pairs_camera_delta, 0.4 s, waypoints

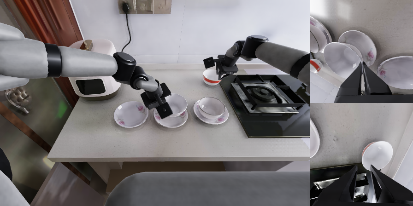R 328 -139 705, -2 50 87, -4 -87 49, 33. L 27 18 570, 29 58 76, -89 45 0, 3. Base. Camera 499, 0 -70 -71

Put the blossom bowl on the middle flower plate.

R: position x=-6 y=+3 z=+9 rotation rx=-0.6 ry=+0.4 rz=+0.1 grip=+6 | L: position x=-2 y=+4 z=+4 rotation rx=-0.1 ry=+0.1 rz=-0.2 grip=-3 | base forward=+0 left=+0 turn_left=+0.0
